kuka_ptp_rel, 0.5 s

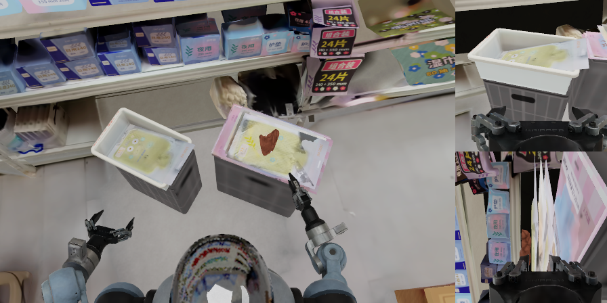R joints -91 77 40 102 97 -28 -20, 424 -228 521, 93 37 0, 0 0 -100, 32. L joints 108 -79 -73 -135 -16 34 42, 293 339 562, 78 -21 -60, -24 -97 2, 104. Camera 26 -8 1676, 40 0 -92, -1 -100 0

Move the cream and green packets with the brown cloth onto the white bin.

R: PTP_REL {A1 2.10, A2 -4.79, A3 -5.32, A4 -0.84, A5 3.93, A6 5.71, A7 1.02}
R: GRIP(32.1)
